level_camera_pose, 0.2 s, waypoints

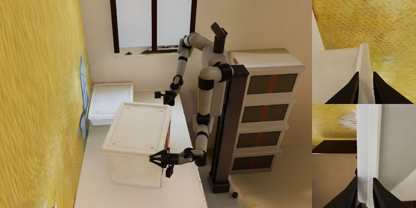R 57 1102 1599, -39 0 -92, 0 100 0, 20. L -21 1102 1123, -100 2 4, -2 -100 1, 19. Camera 1381, 0 56 83, 100 0 0
R514776650461500408500600500020 L495776531400502504498400501019

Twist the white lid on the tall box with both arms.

R504776656474501403500600501000 L504776536400501490499400500000
